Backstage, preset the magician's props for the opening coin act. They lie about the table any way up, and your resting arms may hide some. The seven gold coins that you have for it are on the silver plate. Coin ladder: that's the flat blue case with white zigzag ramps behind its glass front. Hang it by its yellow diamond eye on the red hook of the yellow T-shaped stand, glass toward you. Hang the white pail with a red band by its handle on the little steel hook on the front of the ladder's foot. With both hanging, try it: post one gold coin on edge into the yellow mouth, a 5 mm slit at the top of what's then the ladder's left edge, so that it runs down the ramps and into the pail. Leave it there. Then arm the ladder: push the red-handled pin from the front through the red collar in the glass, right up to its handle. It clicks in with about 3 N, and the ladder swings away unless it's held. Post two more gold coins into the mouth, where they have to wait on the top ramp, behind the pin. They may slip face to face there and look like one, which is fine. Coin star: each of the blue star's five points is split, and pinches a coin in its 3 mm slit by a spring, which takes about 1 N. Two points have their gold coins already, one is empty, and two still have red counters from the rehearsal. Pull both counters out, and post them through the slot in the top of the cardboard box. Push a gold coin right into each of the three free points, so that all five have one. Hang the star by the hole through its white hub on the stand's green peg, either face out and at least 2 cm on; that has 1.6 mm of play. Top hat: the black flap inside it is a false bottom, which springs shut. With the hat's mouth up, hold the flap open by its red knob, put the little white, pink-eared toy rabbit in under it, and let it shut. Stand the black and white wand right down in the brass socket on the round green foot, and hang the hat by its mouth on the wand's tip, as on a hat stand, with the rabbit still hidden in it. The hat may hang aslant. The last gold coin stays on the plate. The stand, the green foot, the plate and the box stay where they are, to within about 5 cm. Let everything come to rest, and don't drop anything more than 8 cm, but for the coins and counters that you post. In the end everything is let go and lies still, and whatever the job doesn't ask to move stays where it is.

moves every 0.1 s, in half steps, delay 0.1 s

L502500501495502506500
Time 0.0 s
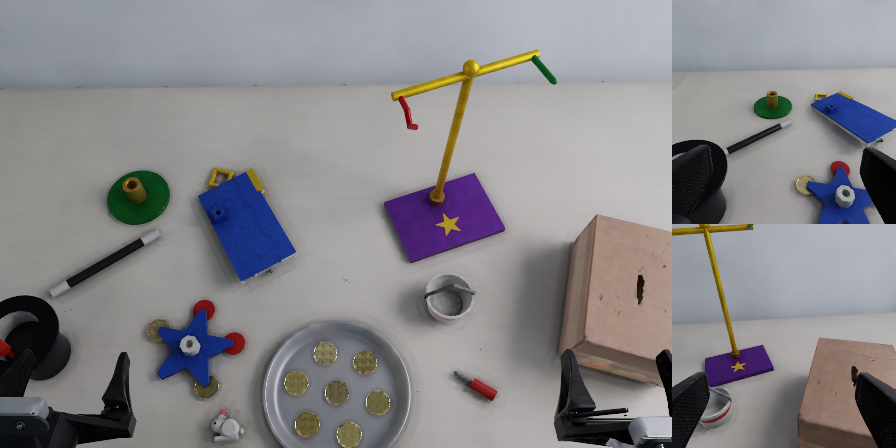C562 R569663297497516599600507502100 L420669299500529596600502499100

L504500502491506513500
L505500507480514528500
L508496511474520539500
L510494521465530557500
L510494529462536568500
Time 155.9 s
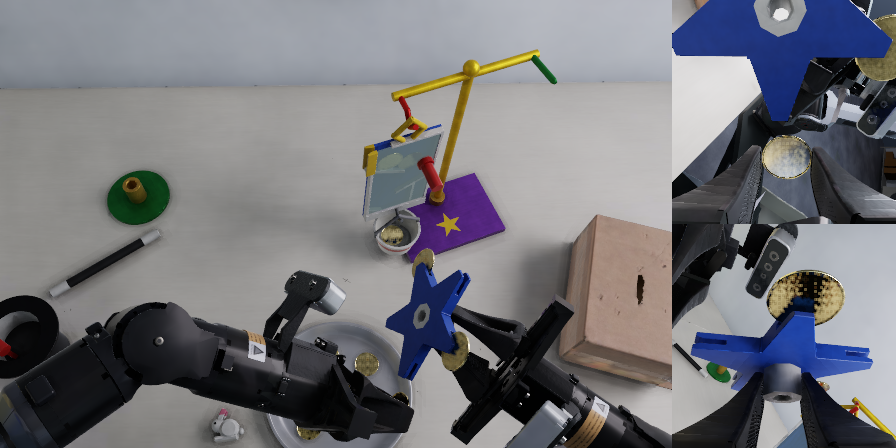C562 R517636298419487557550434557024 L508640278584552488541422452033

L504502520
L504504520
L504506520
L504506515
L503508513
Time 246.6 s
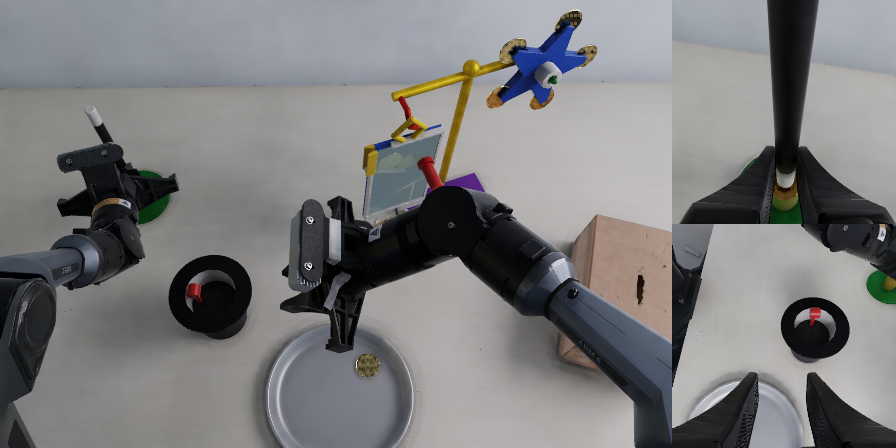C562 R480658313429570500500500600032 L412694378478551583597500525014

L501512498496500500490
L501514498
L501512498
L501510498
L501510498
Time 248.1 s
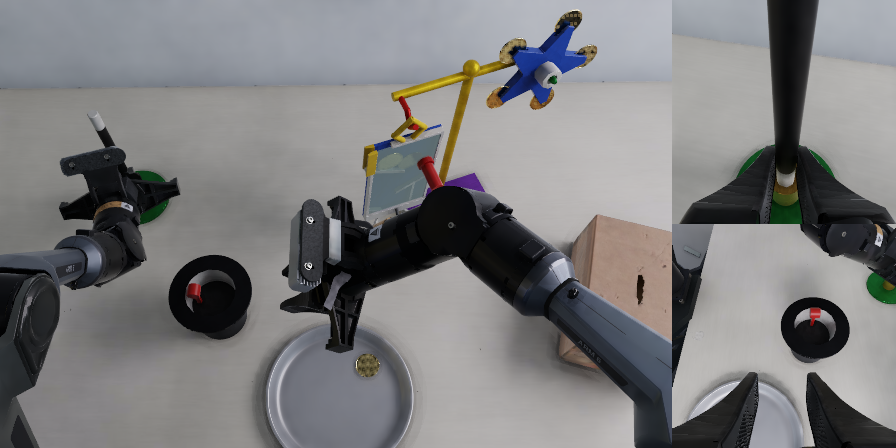C562 R480658313429570500500500600032 L412696377478552583597501526014

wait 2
L501504498
L501506498
L501510498
L500512500
L500514500
L500514500
L499508502
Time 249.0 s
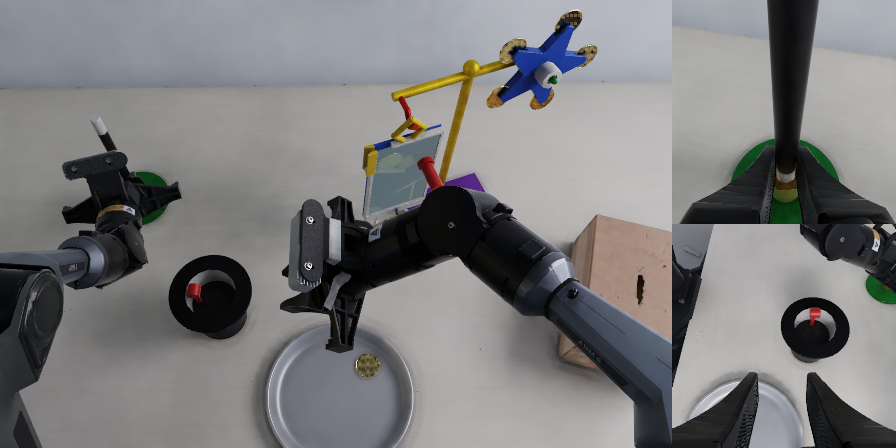C562 R480658313429570500500500600032 L412700377478553582597500526014

L499508502
L501510503
L501506503
L500504504
L500504504
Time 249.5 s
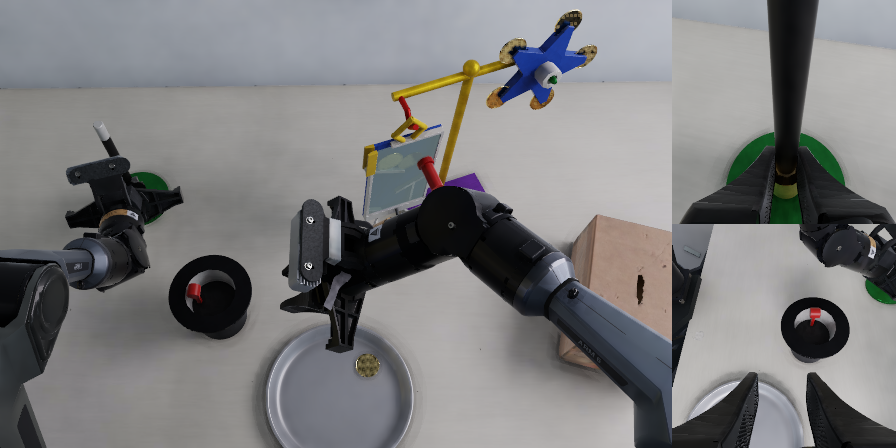C562 R480658313429570500500500600032 L412702377478553582597500526014

L500504504
L500504504
L501504503
hold
L500500500
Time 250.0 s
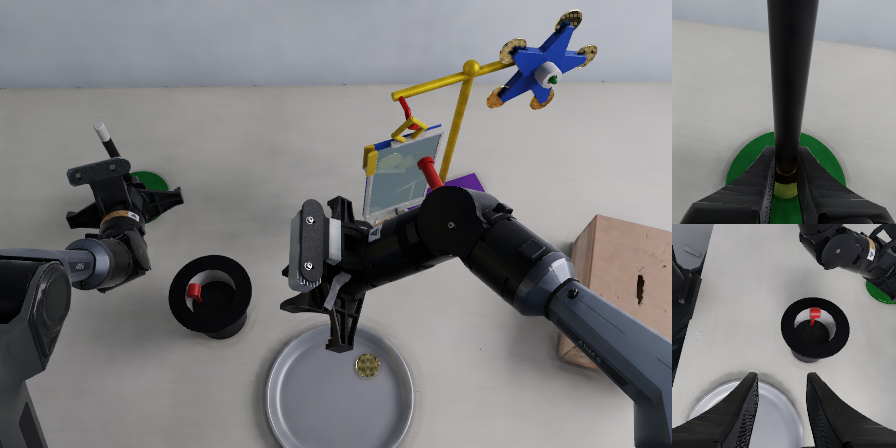C562 R480658313429570500500500600032 L412703377478552582597500526014

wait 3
L500500500500500500516
L500500500500500500516
L500500500500500500511
hold
hold
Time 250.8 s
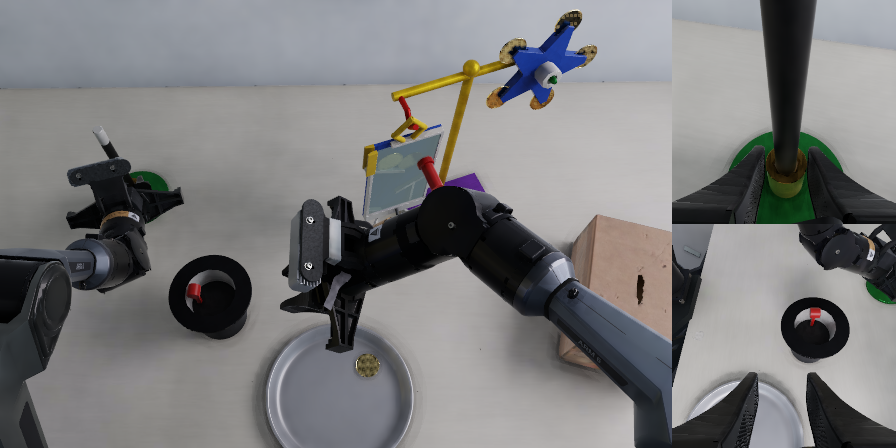C562 R480658313429570500500500600032 L412703377478552582597500526028

hold
hold
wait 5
L501496494
L504494488
L504484478
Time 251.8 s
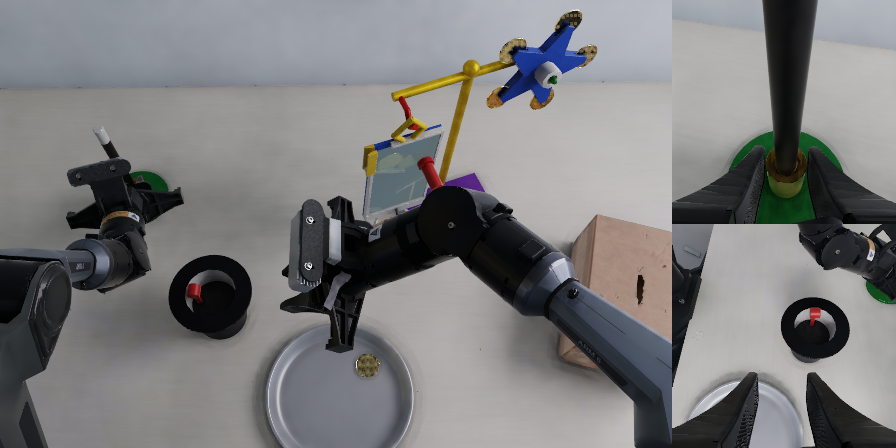C562 R480658313429570500500500600032 L412703377478552582597501526028

L507474468
L501460467505502503500
L496446471509506504500
L489440481513518513540
L483438489516530521540
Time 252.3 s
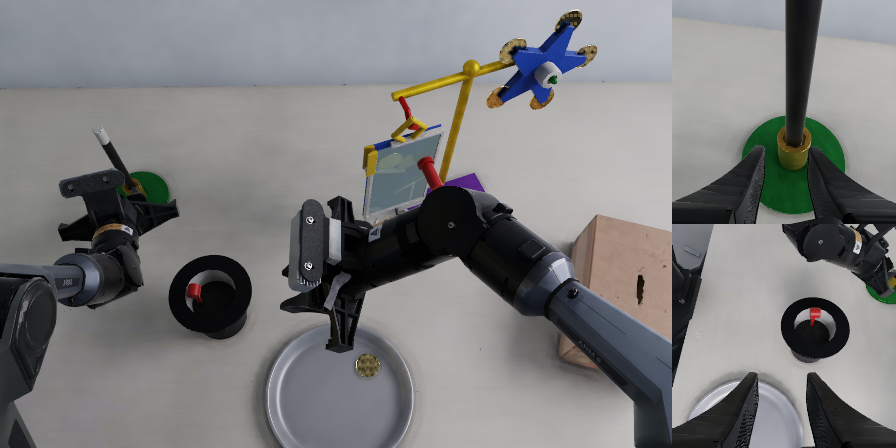C562 R480658313429570500500500600032 L412698369480552583597503522043

L483450489515546532540
L490462484513556537535
L511478470508566538521
L527490455507572535507
L543502434504578529500
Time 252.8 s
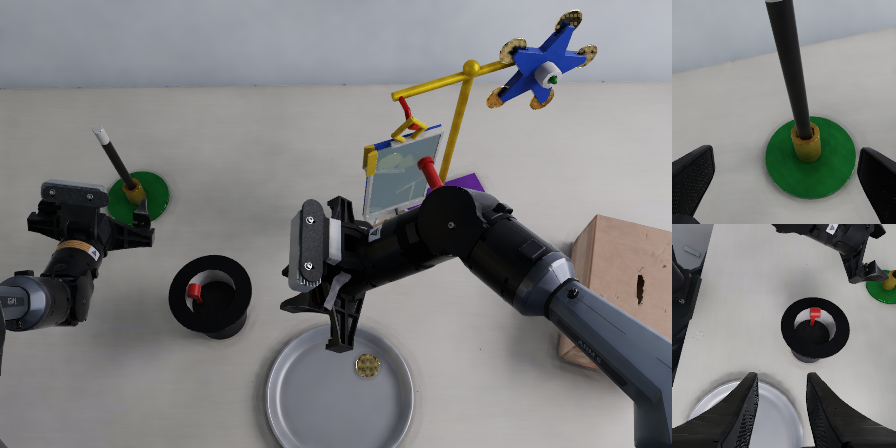C562 R480658313429570500500500600032 L409694363502547588596525484097

L553508419501580525500
L563514399497580516500
L568518384495580511500
L571518374492576503500
L575518370490574497500
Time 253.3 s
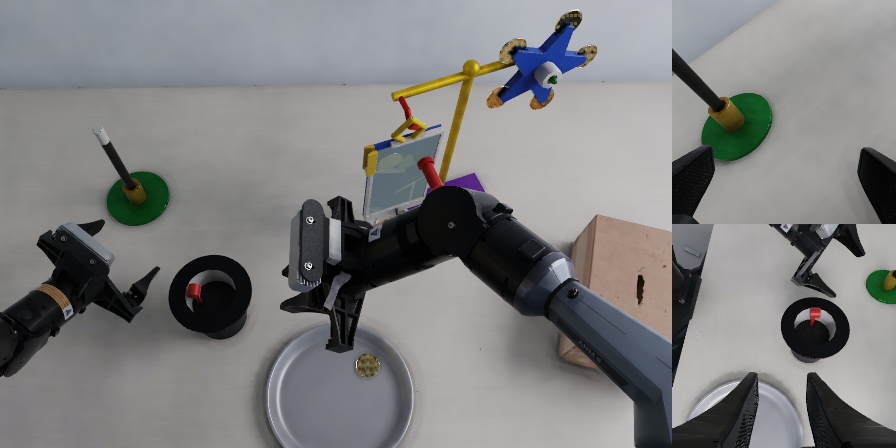C562 R480658313429570500500500600032 L422700339547554570566531432097

L582518389486566484500
L588518407480558472500
L585520437476544463500
L579518463474534463500
L563512486480522468500
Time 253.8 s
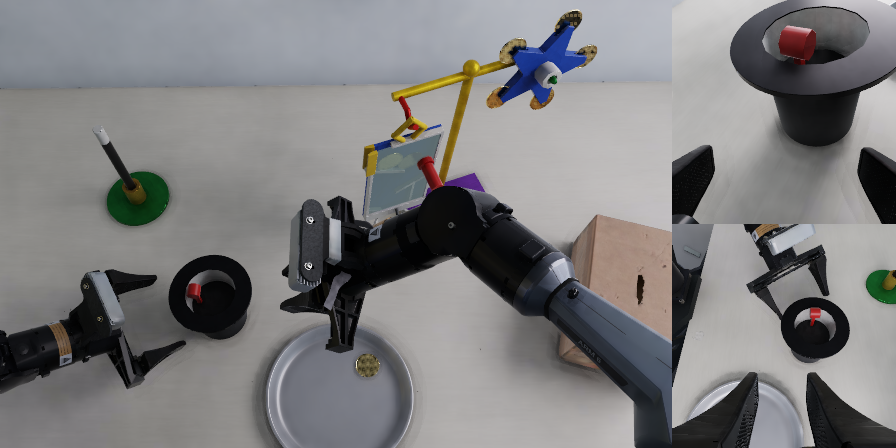C562 R480658313429570500500500600032 L438705323576551540543508410097

L548506497486514475500
L528500503494508486500
L515496505499504493500
L508494506
L506494505
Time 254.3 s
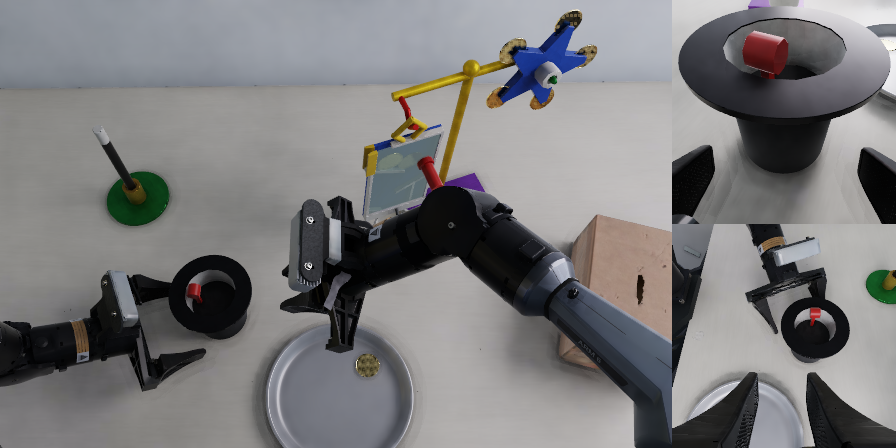C562 R480658313429570500500500600032 L442707323581547535539500408097

L504494504
L504494504
L504494504
L503496504
hold
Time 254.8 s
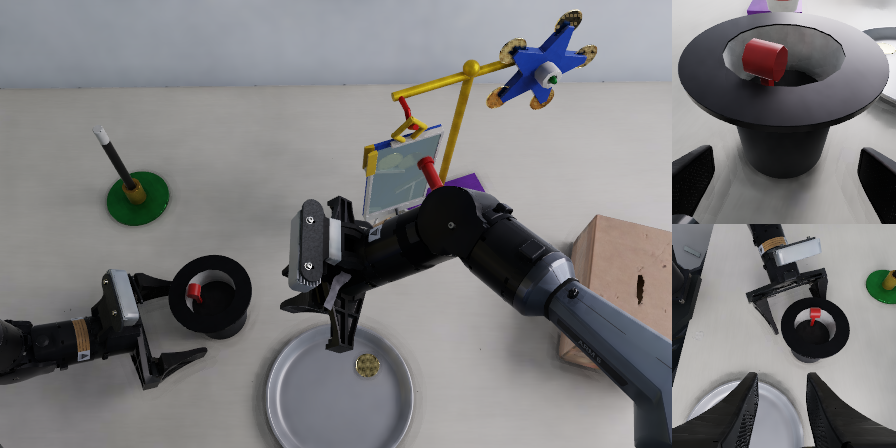C562 R480658313429570500500500600032 L443706323582546534539500408097

hold
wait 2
L505504503
L511506505
L521512512
L529516519
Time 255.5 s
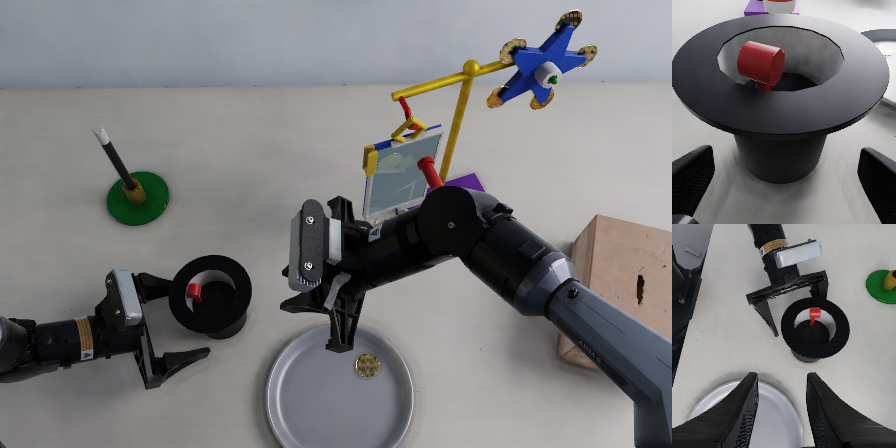C562 R480658313429570500500500600032 L445707323583545533538499407097

L533520523
L535522524
L528520520
L521516517
L512512512
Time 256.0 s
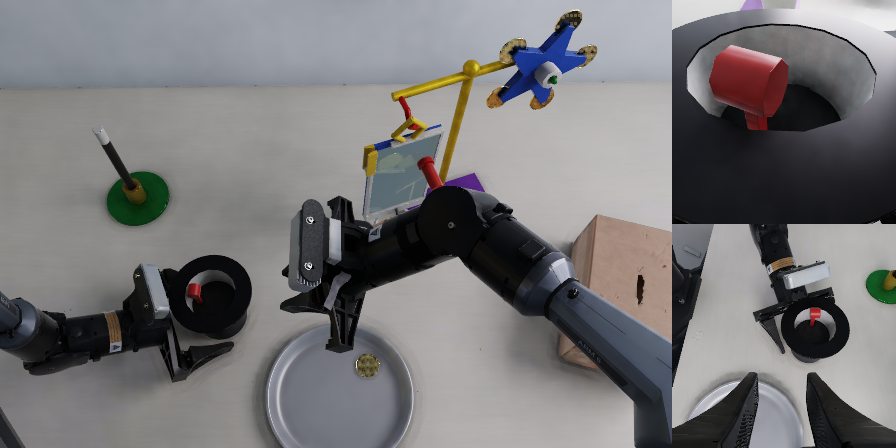C562 R480658313429570500500500600032 L452710327583545534538499408097

L506510510
L504506506
L500504504
L497504505
L497502505
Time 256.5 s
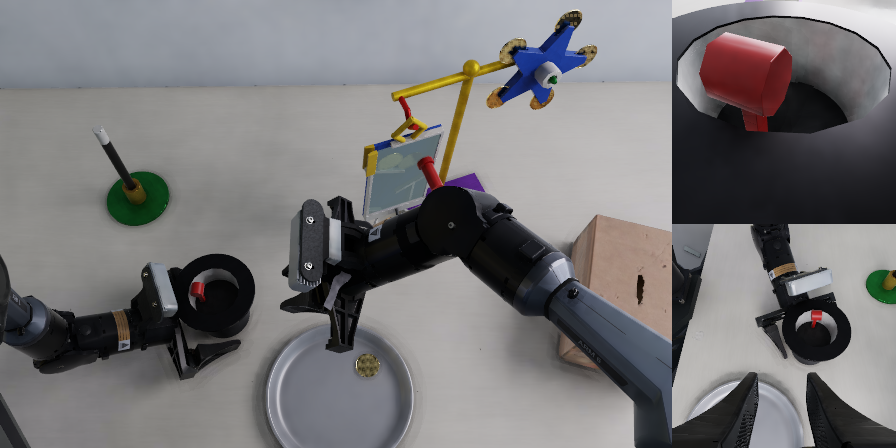C562 R480658313429570500500500600032 L453711327583545534538499408097

L498502504
L498502504
L496502503
hold
hold
L497500501500500500464
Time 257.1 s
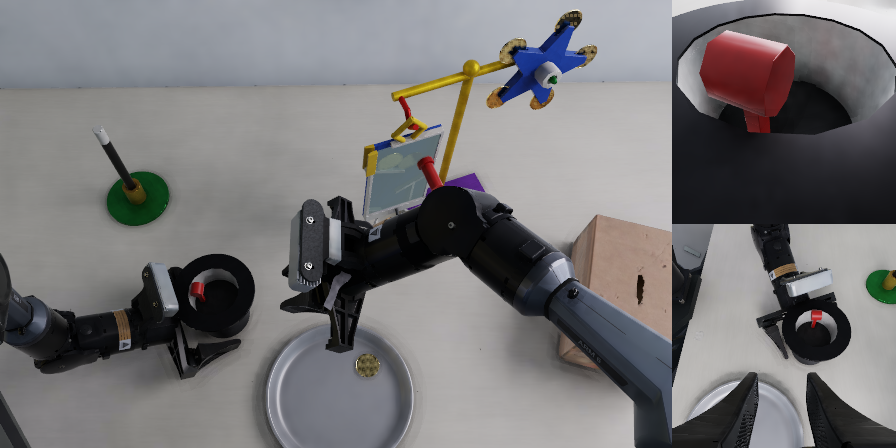C562 R480658313429570500500500600032 L453711328582546534539500408097

L497500501500500500464
L498500499500500500479
L500500500500500500488
L501500498500500500488
L501500498500500500488
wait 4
L500492500
L500484500
L497462505501498498490
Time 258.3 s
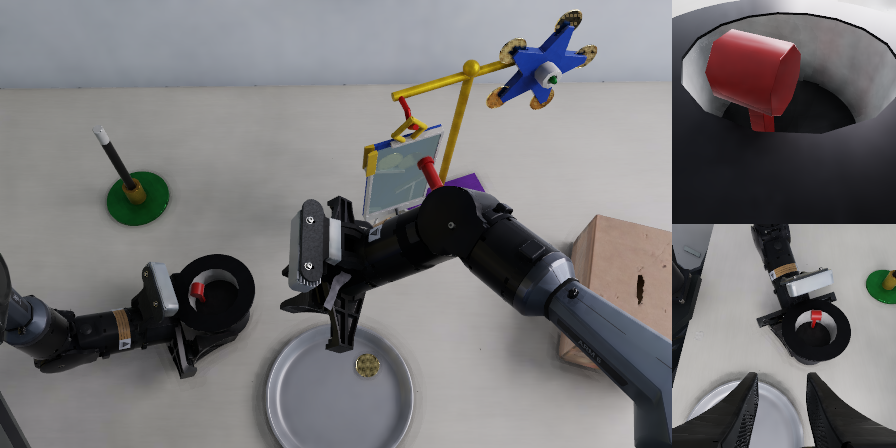C562 R480658313429570500500500600032 L453711328582546535539501408074

L499442511502496496490
L497414532506488492490
L496396549510482489490
L487382576517472484490
L477370600523462480490
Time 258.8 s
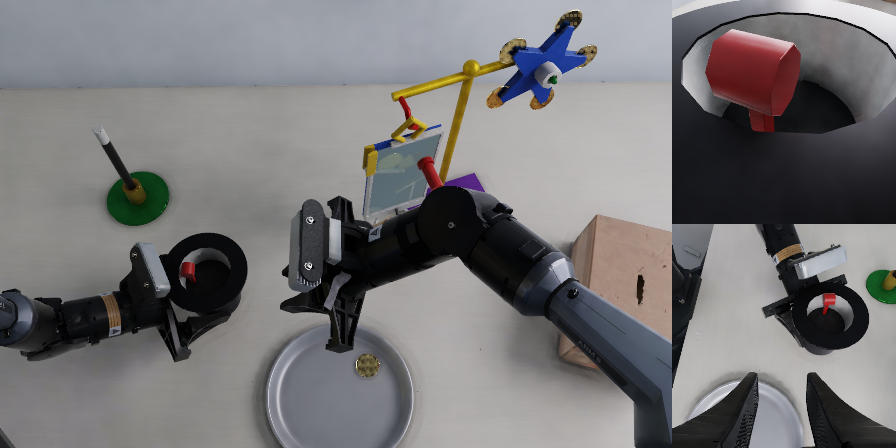C562 R480658313429570500500500600032 L450699334577546543547504412074

L471358617528454476490
L467350622529450472490
L464350623527448464490
L460352621523446458490
L457358619518444446490
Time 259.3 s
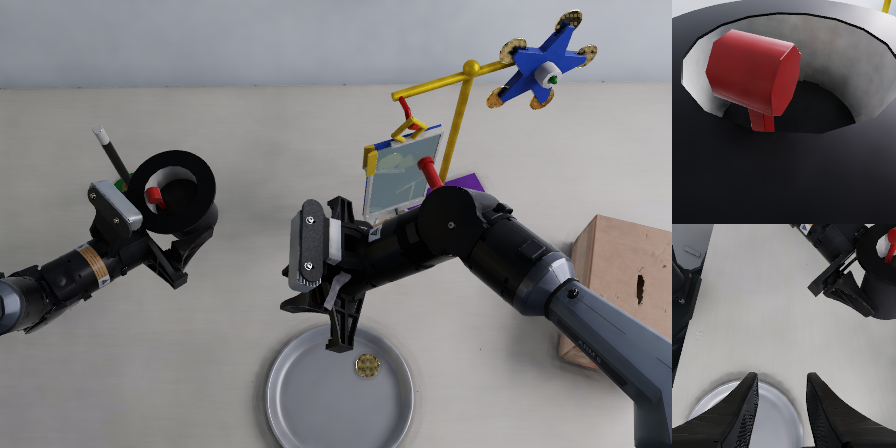C562 R480658313429570500500500600032 L442677358561528574576505435074

L454360616514442440490
L452364606513444433490
L452368597512448430490
L454372584514452427490
L455378574516456423490
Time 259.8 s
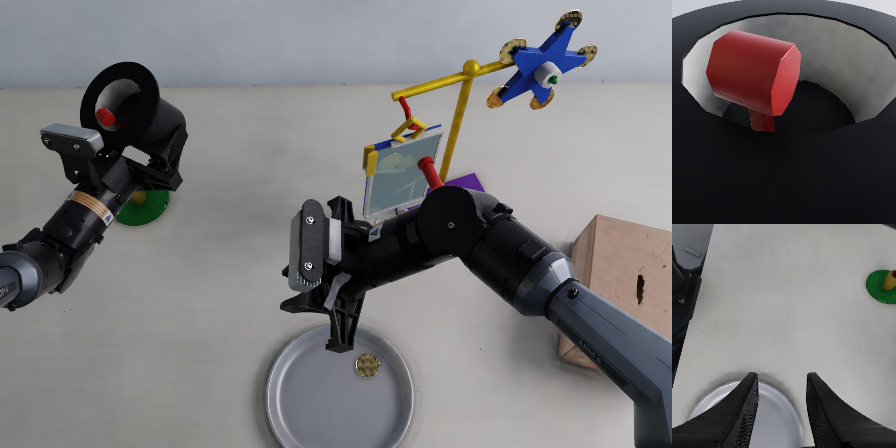C562 R480658313429570500500500600032 L432659379533508594591471471074

L459388560515460420490
L461394552515462420490
L467402544515466420490
L471406537516470419490
L479414530517474419490
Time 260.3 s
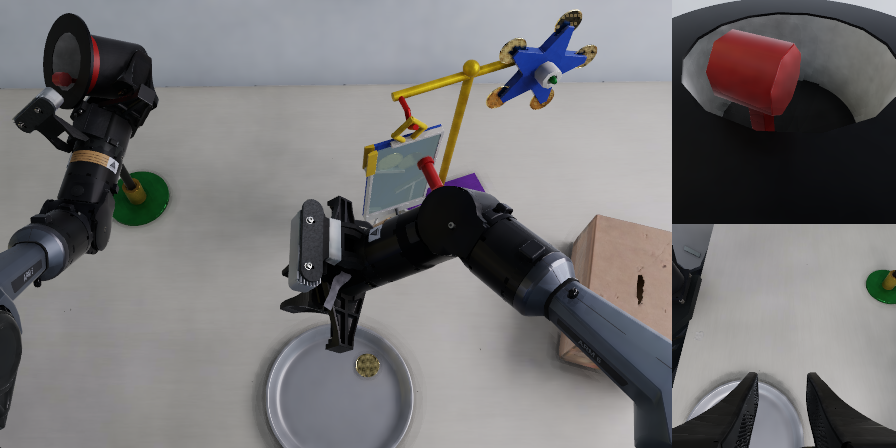C562 R480658313429570500500500600032 L423647390501498600563423498074

L481420524517476419490
L489426522517478419490
L494432517517480419490
L502438514517482419490
L509442513517484419490
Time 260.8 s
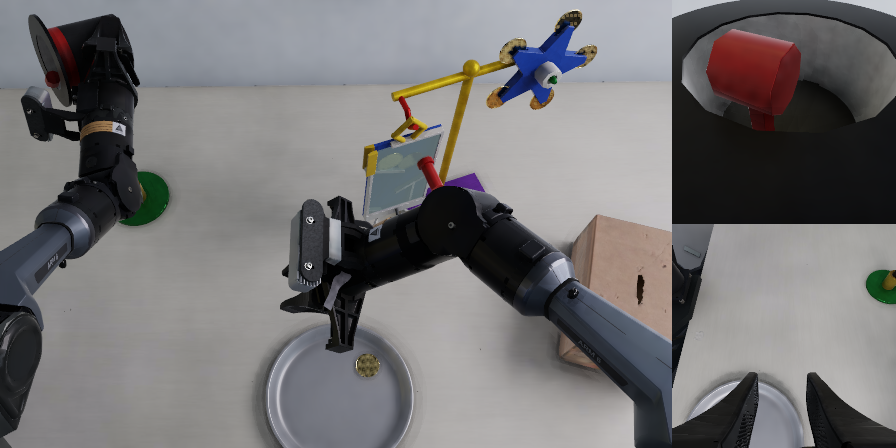C562 R480658313429570500500500600032 L422643394482502598510401504074

L517448511516486419490
L522452509515488420490
L526458506515488420490
L528462507514488422490
L508478506512482426490
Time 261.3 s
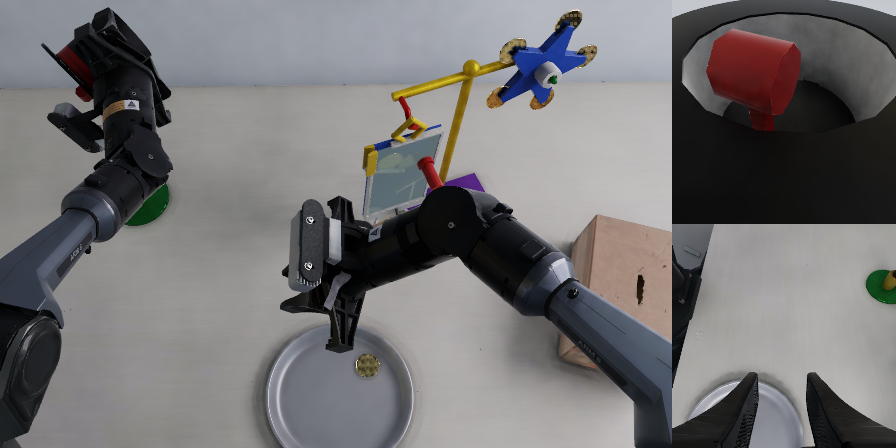C562 R480658313429570500500500600032 L427644396475513596453412500074

L488490505509478428490
L461504503506472443490
L445510502505470453490
L445502502506474470490
L448490501507478481490
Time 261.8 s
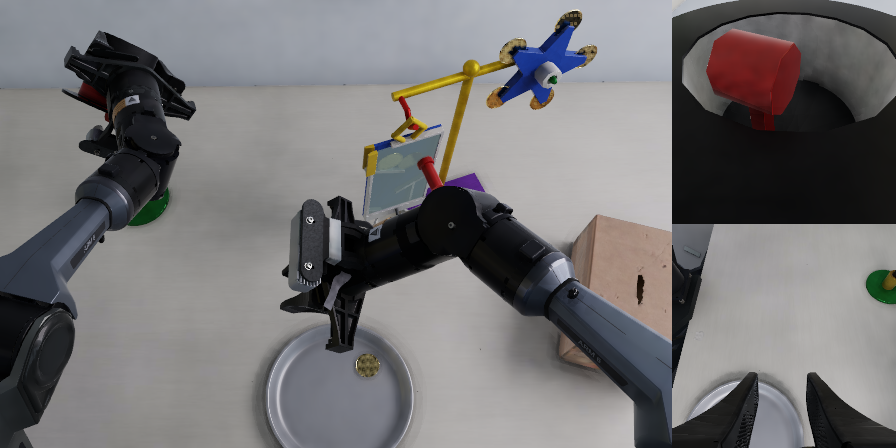C562 R480658313429570500500500600032 L421654395465528590425434491074

L464470500511486492490
L479456503512490499490
L487450505513494502490
L489450504512496504490
L491452505511496505490
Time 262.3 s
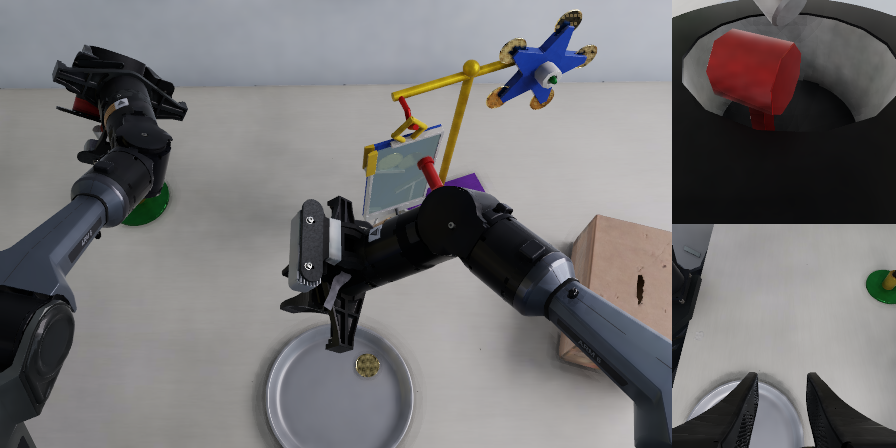C562 R480658313429570500500500600032 L419655395463529588423437488074

L491452505511498505490
L492458503511498505490
L494470499507498504490
L496478498
L498486499
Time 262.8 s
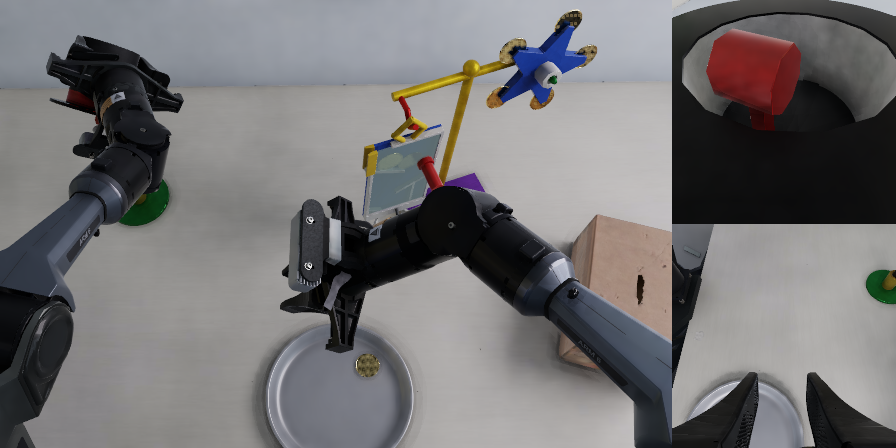C562 R480658313429570500500500600032 L417650396461525589424437484074

L500492500
hold
hold
hold
L501506498
L501510498
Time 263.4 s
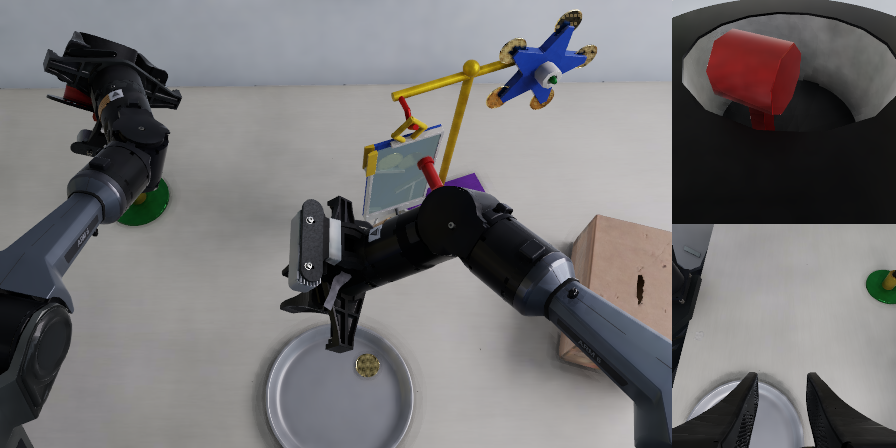C562 R480658313429570500500500600032 L418649396461524589425436484074

L498524495
L498538490499500497490
L498556486
L497564483497502496490
L496566485
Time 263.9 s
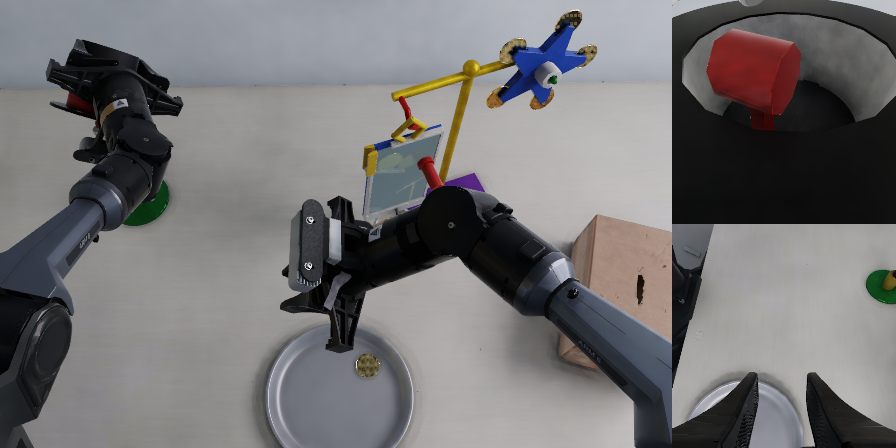C562 R480658313429570500500500600032 L418654394462523590424437484074

L497566487
L496560489
L495556491
L495550491
L495544491
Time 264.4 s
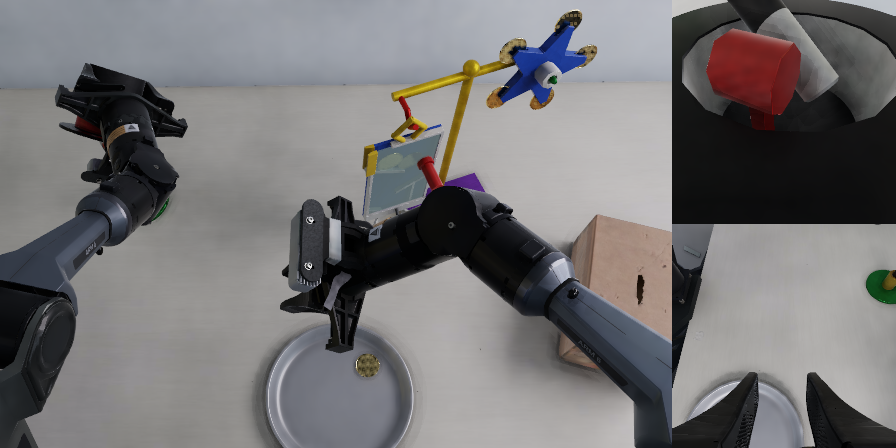C562 R480658313429570500500500600032 L418662392463523590423438485074

L495538493
L495532493
L495528493
L495524493
L494524495
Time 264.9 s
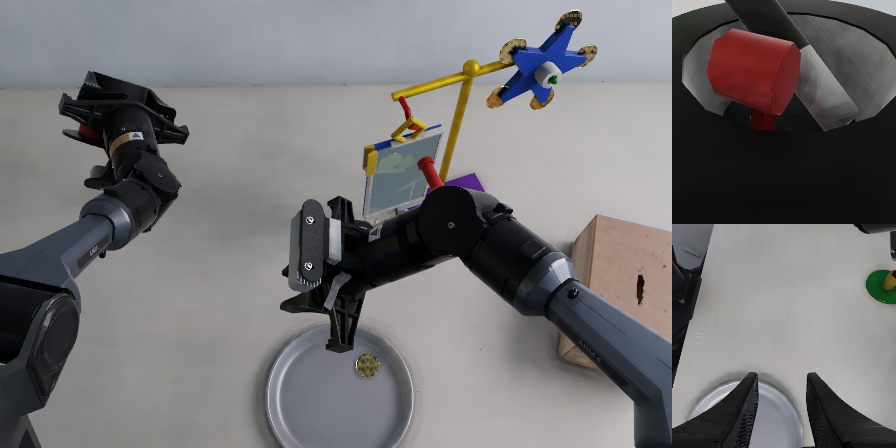C562 R480658313429570500500500600032 L418664392464523590423438485074

L494524495
L494524495
L496520496
L497512496
L498504499
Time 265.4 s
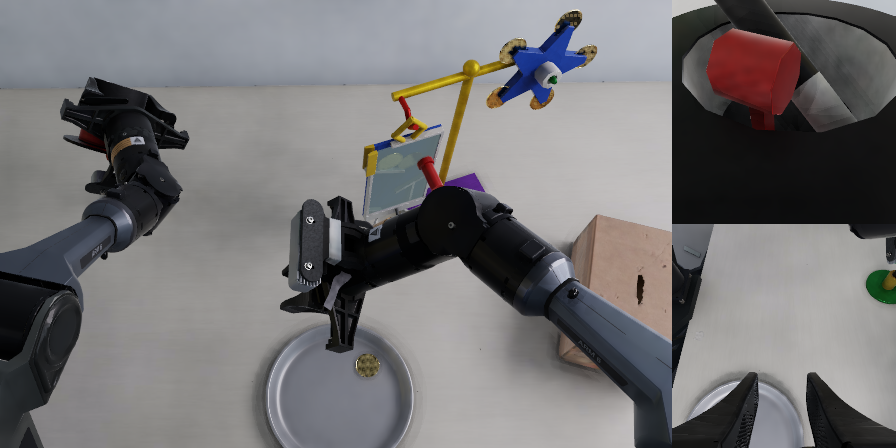C562 R480658313429570500500500600032 L417667391463524590423437485074

hold
hold
hold
L500500500498500499526
L500500500498500499526
L503502499498500499517
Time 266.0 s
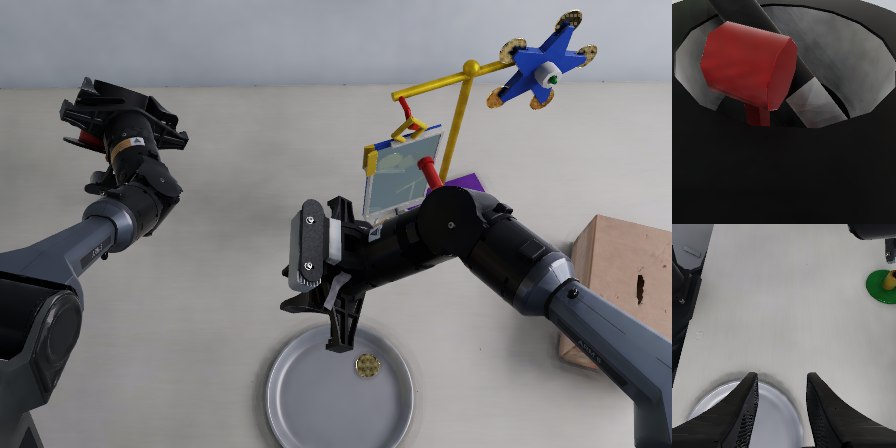C562 R480658313429570500500500600032 L416665392462522590424437484097

L503512499
L503514499
L503514499
L504514500
L504512500
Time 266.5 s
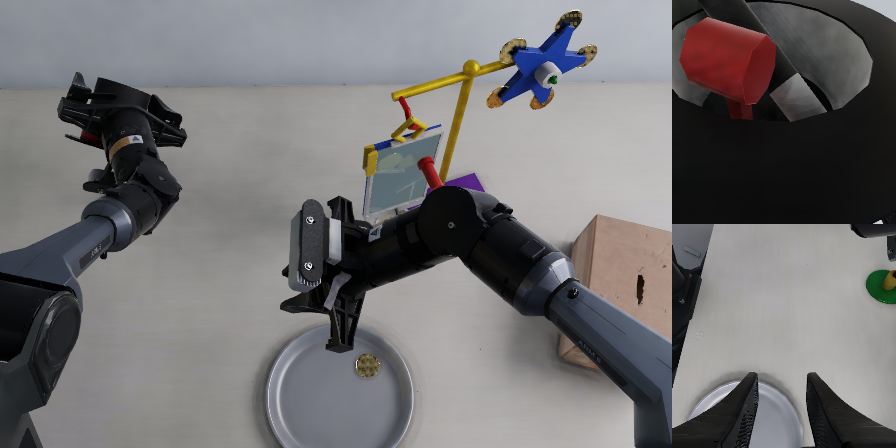C562 R480658313429570500500500600032 L416665391462523589424437483099

L504510500
L504508500
L503506499
L503504499
L500504500
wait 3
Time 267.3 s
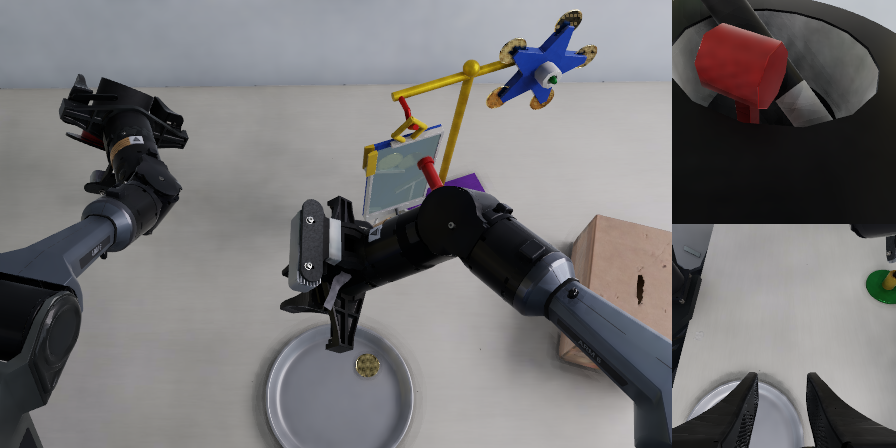C562 R480658313429570500500500600032 L417666391462524589424437484099

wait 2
L503500495
L505498489
L511494474
L514488462
L521480448
L524472438
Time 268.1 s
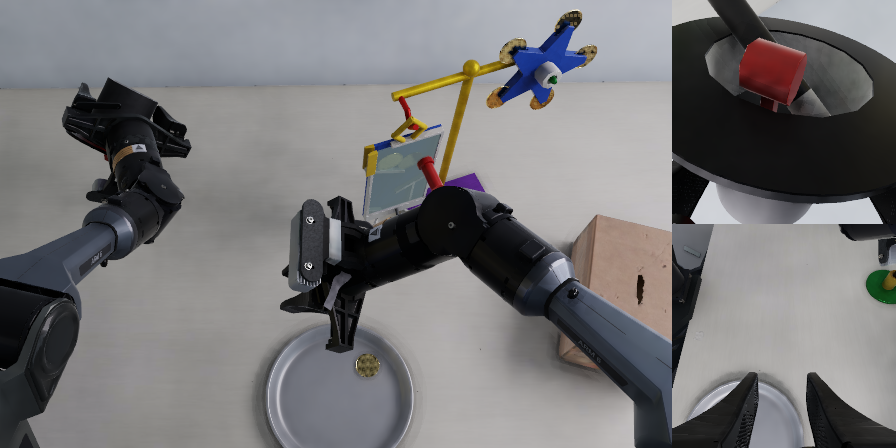C562 R480658313429570500500500600032 L419667387463526589423437487099

L525470432
L524470429
L519474438
L514478444
L509482460
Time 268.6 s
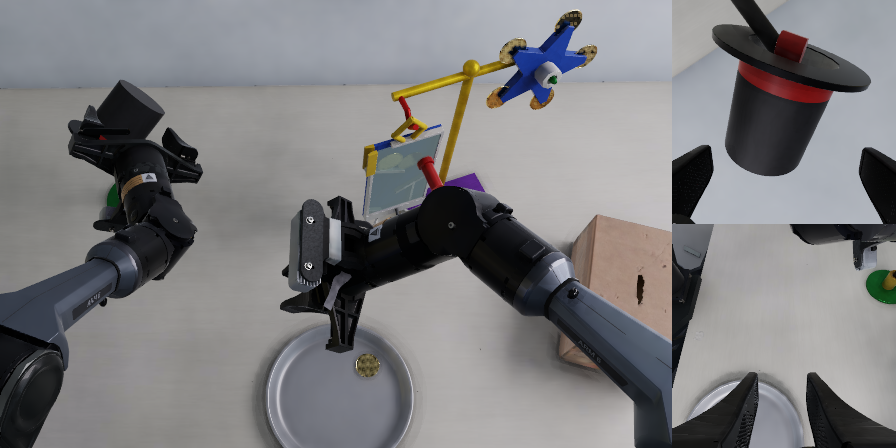C562 R480658313429570500500500600032 L425663373463526589423437486099

L503484470
L500486482
L496488489
L495488493
L496488494
